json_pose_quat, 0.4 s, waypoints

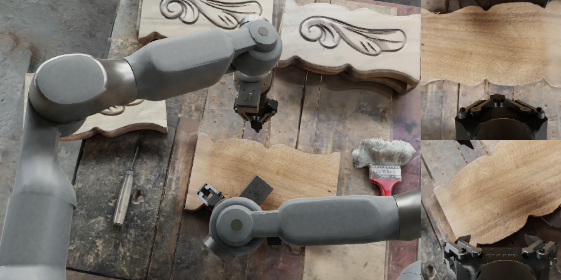R 304 -7 43, 27 8 -96, -48 -86 -20, 100. L 492 -50 45, -19 -15 -97, -3 99 -15, 0. Camera 88 -11 1183, 30 5 -95, 17 -98 0
{"right": {"position": [0.304, -0.007, 0.043], "rotation": [0.072, -0.956, 0.258, -0.120], "gripper": 0.100}, "left": {"position": [0.492, -0.050, 0.045], "rotation": [0.096, 0.007, -0.992, 0.076], "gripper": 0.000}}

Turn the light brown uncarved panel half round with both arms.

{"right": {"position": [0.306, -0.008, 0.037], "rotation": [0.071, -0.955, 0.260, -0.121], "gripper": 0.101}, "left": {"position": [0.492, -0.050, 0.041], "rotation": [0.095, 0.006, -0.993, 0.075]}}
